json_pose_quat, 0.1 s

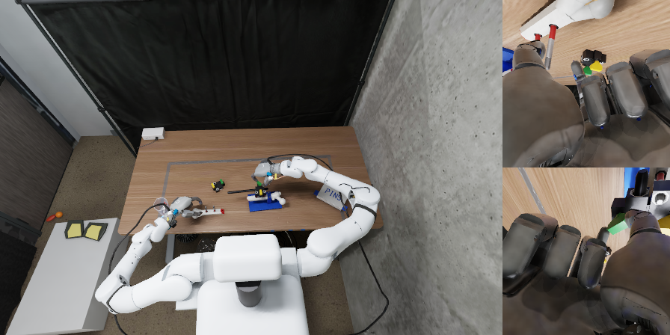R 509 -68 155, 3 -2 -100, -75 -66 -1, 27, tips -62 -145 232, -59 -182 233, -30 -144 134, -9 -147 131, 10 -154 123. L 408 263 81, 9 -51 -85, 100 4 9, 41, tips -64 143 225, -63 194 226, -30 153 127, -9 155 123, 10 161 115. Camera -190 -2 1392, 54 -2 -84, -5 -100 -1
{"right": {"position": [0.509, -0.068, 0.155], "rotation": [0.004, 0.912, -0.409, 0.017], "gripper": 0.027, "thumb": [-0.062, -0.145, 0.232], "index": [-0.059, -0.182, 0.233], "middle": [-0.030, -0.144, 0.134], "ring": [-0.009, -0.147, 0.131], "little": [0.010, -0.154, 0.123]}, "left": {"position": [0.408, 0.263, 0.081], "rotation": [0.222, 0.676, 0.686, -0.155], "gripper": 0.041, "thumb": [-0.064, 0.143, 0.225], "index": [-0.063, 0.194, 0.226], "middle": [-0.030, 0.153, 0.127], "ring": [-0.009, 0.155, 0.123], "little": [0.010, 0.161, 0.115]}}

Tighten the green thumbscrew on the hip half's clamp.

{"right": {"position": [0.509, -0.067, 0.155], "rotation": [0.003, 0.903, -0.430, 0.012], "gripper": 0.000}, "left": {"position": [0.408, 0.260, 0.073], "rotation": [0.223, 0.675, 0.686, -0.155], "gripper": 0.043}}
